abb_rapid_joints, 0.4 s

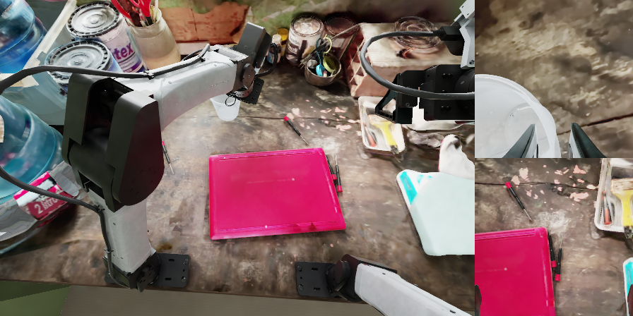R joints -12 77 97 -83 -7 -12, 277 -266 306, 46 3 -89, 4 -100 -1, 98. L joints -28 121 98 -34 -15 -5, 491 18 111, 58 -1 -81, -26 -95 -17, 23. Camera 53 3 565, 42 4 -91, 5 -100 -2
T_ROB_R: MoveAbsJ [-11.7,77.0,96.9,-83.2,-6.9,-12.0], vmax, fine, tool0;
T_ROB_R: g_MoveTo 98.2;
T_ROB_L: MoveAbsJ [-28.2,121.3,97.6,-33.6,-15.4,-5.4], vmax, fine, tool0;
T_ROB_L: g_MoveTo 23.2;

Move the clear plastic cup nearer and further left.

T_ROB_L: MoveAbsJ [-28.3,121.5,97.1,-33.9,-15.4,-5.3], vmax, fine, tool0;
T_ROB_L: g_MoveTo 22.6;
